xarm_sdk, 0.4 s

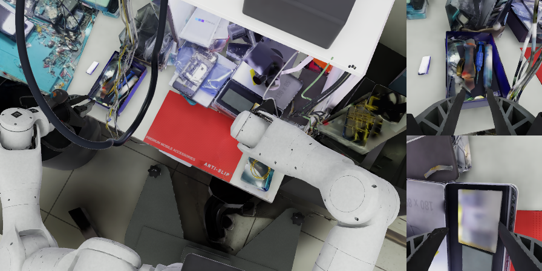R 517 -14 85, 47 -5 -88, -85 25 -47, 66. L 403 497 93, 68 -30 -67, -29 -95 13, 32. Camera 129 41 1261, 23 8 -97, 31 -95 0
right.set_servo_cartesian([517.3, -13.7, 84.9, -152.1, 4.3, -104.3])
right.set_gripper_position(677)
left.set_servo_cartesian([402.9, 497.0, 93.5, 169.0, -47.4, -9.0])
left.set_gripper_position(326)

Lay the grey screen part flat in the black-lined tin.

right.set_servo_cartesian([514.0, -9.9, 94.3, -152.0, 4.4, -104.4])
right.set_gripper_position(673)
left.set_servo_cartesian([402.9, 497.1, 93.3, 169.0, -47.4, -9.0])
left.set_gripper_position(330)
